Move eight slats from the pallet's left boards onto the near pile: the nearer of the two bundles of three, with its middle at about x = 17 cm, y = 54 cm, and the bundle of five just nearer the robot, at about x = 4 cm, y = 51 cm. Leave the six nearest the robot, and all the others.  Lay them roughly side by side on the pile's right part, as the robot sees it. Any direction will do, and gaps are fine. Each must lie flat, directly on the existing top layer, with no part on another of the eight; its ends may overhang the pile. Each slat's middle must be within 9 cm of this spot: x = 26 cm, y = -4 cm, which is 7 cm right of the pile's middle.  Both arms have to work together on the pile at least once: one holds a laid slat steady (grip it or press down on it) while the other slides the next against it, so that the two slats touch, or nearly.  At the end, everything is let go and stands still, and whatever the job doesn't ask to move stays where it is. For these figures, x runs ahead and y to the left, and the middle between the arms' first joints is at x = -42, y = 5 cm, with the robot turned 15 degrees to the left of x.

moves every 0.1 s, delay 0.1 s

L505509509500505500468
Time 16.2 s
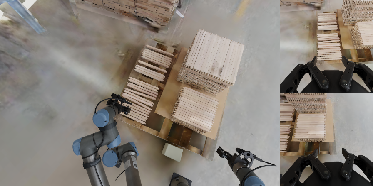C574 R636734224520589540591498460088 L472732297521588543590499457088

L510517518500511501468
L519533533499520502468
L524541542499525502483
L528549549499530502500
L529549550499531502500
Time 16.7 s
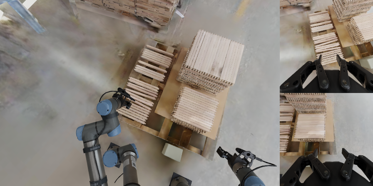C574 R636734224520589540591498460088 L480746312531589534574501432055

L529550551499531502500
L529550552500531502500
L529550552500531502500
L529550552500531503500
L529550552499531503500
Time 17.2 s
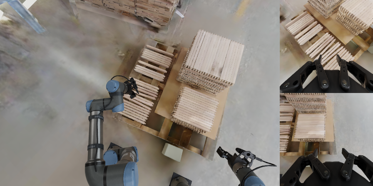C574 R636734224520589540591498460088 L493770336540590515532502405055

L528550552499531503500
L528551551499531502500
L528551551499531502500
L528552549499531502500
L527553548499530503500
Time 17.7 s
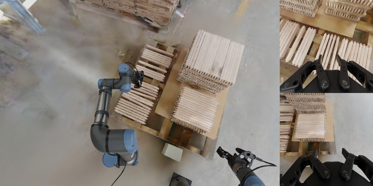C574 R636734224520589540591498460088 L505793359539592494484500401055

L520557536500522502500
L514560526500515501500
L506551511500507500500
L504539505500503500500
L501520500
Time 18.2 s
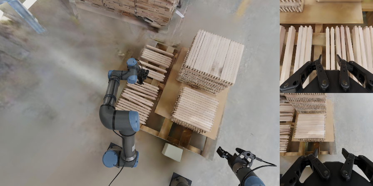C574 R636734224520589540591498460088 L511816370535593485462500408055

L501510499
hold
hold
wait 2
L499503497
L497506494
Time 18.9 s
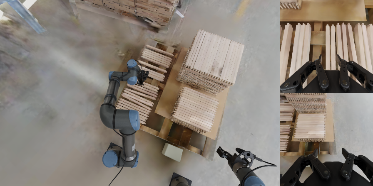C574 R636734224520589540591498460088 L511819370535593485462500407055

L497509495
L498509499
L499509501
L499511500
L499510500
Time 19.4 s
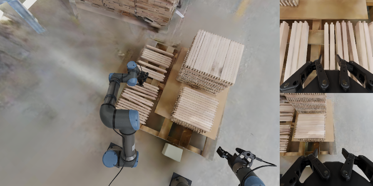C574 R636734224520589540591498460088 L510822369535593485462500408055

L499510500
L500513501
L500516503
L501512503500501500460
L501505502500501500460
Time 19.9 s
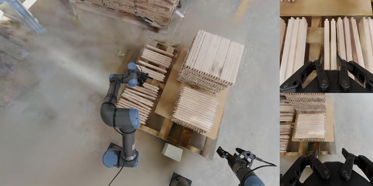C574 R636734224520589540591498460088 L510829369535593485462500408055

L501500502500501500460
L500500501500500500460
L500500500500500500461
L500500500500500500461
L500500500500500500461
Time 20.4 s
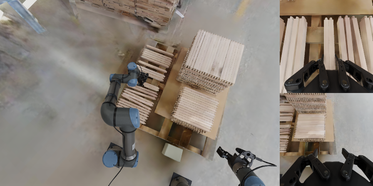C574 R636734224520589540591498460088 L511828370535593485461500408039

hold
L500487500
L500474500
L508451496
L516439491500498500490
L528431485
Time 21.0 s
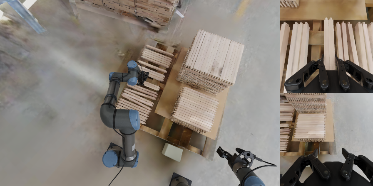C574 R636734224520589540591498460088 L513815368535592485462499408039

L533432482500497500490
L541435478501497500490
L544439475501496500490
L552450471501497500490
L557459469500497500490
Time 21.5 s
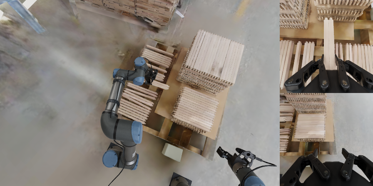C574 R636734224520589540591498460088 L531787358535593487467499406039

L564474465
L566482464
L569492463501499500490
L569495464500498500490
L569497464
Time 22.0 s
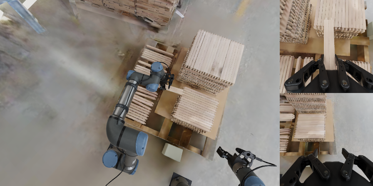C574 R636734224520589540591498460088 L562780341536593488469499405039

L568499464500498500490
L568500463
L568500464500498500490
L569500465
L569500465500498500490
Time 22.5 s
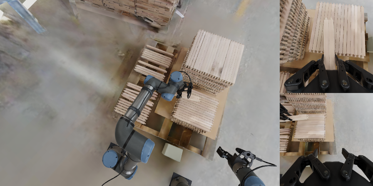C574 R636734224520589540591498460088 L593780325536593488472499404039

L570501468
L571501470
L574502475
L574503476
L565511481
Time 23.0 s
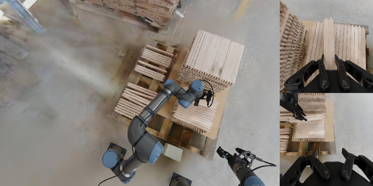C574 R636734224520589540591498460088 L626780312536593489473499404039

L556517484
L532523491
L516523496
L501516500500500500514
L501508500500500500507
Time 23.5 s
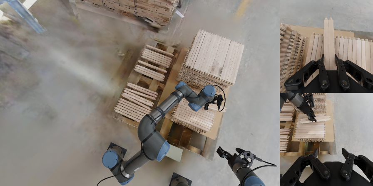C574 R636734224520589540591498460088 L641789307536593489473499404039

L500502500500500500507
hold
hold
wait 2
L500487500
L499474500
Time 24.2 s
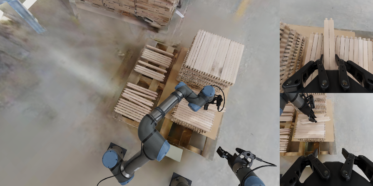C574 R636734224520589540591498460088 L641789307536593489473499404046

L479468507500501500509
L458471513501502499509
L436483520501503499509
L430491522501503499500
L426496524500503500500
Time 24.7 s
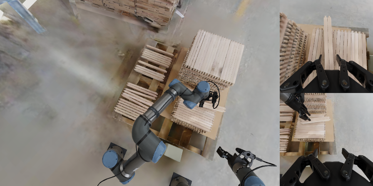C574 R636734224520589540591498460088 L622780313536593488470500405055

L426496524500503500500
L427497523500503500500
L427499523500503500500
L427501524500503500500
L427503524500503500500
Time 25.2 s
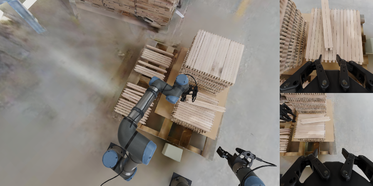C574 R636734224520589540591498460087 L588780323535593486465499406055

L427507524500503500500
L428509525
L429514526500502499500
L430516526
L431521526501502500500
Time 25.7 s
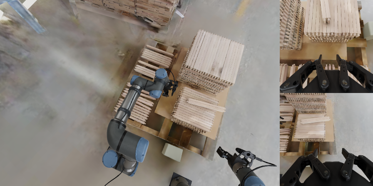C574 R636734224520589540591498460088 L555786335535592485462499408055

L432523526
L433527527
L434529527
L436532528
L435533527
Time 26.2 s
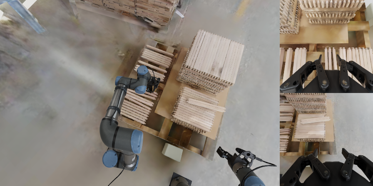C574 R636734224520589540591498460087 L525798347534593485461500408055

L446539523
L455545518
L477543510
L488536505
L499519501
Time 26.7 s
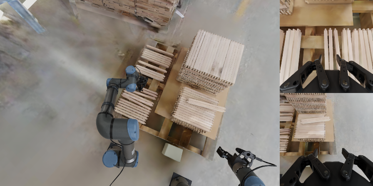C574 R636734224520589540591498460088 L509815354534593485461500408055

L499508500
hold
hold
L500505500500498500500
L500511500500496500500
L500517500500497500500
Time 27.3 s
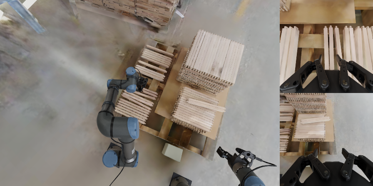C574 R636734224520589540591498460088 L509820354535593486463500407055

L500518500
L500520501
L500521501
L500514501500500500460
L500506501500500500460
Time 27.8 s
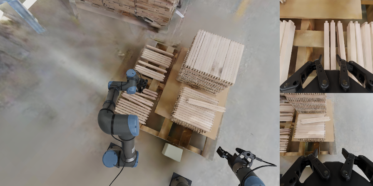C574 R636734224520589540591498460087 L509828354535593486464500407055

L500500501500500500460
L500500501500500500460
L500500501500500500461
L500500501500500500461
L500487500
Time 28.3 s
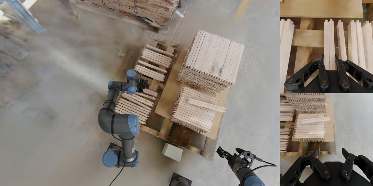C574 R636734224520589540591498460087 L509828354535593486464500407039

L500473500
L508451496500499500490
L517439492
L529432485500498499490
L534432482500498499490
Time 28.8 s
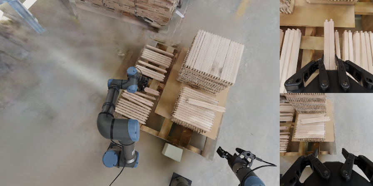C574 R636734224520589540591498460087 L514809351535593486465499406039

L541436477500497500490
L544439475501497500490
L552450471
L558458469501498500490
L565473466
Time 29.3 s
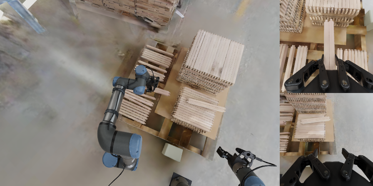C574 R636734224520589540591498460087 L535784339536593488468499405039

L567482464500498500490
L568492464
L569495464500498499490
L569498464
L569500464500498500490
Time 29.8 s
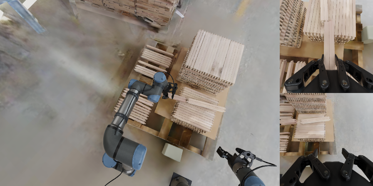C574 R636734224520589540591498460087 L566780323536593488471499404039

L569499464
L569499464500498500490
L570499464
L570500465500498500490
L571500468
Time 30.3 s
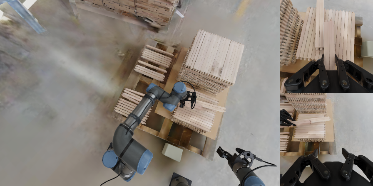C574 R636734224520589540591498460087 L598780307536593489473499404039

L571501470
L573502474
L574503476
L566509481
L556516484
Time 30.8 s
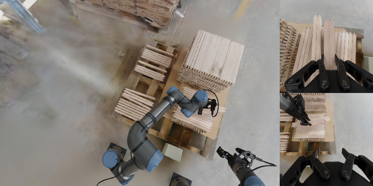C574 R636734224520589540591498460087 L631781295536593490474499403039

L532523491
L516523495
L502515499500500500514
L501507499500500500507
L500501500500500500507
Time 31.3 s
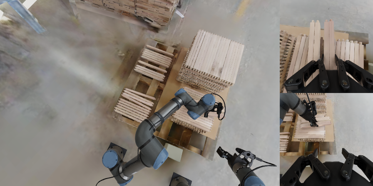C574 R636734224520589540591498460087 L639789293536593489474499403042

hold
hold
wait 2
L500488500
L500476500
L482469506501500500486
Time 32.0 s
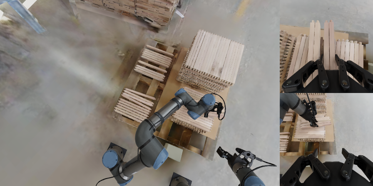C574 R636734224520589540591498460087 L639787293536593489474499403046

L463470512501501499486
L442482519500502500486
L436490521500503500500
L430497523500503500500
L430497523501504499500
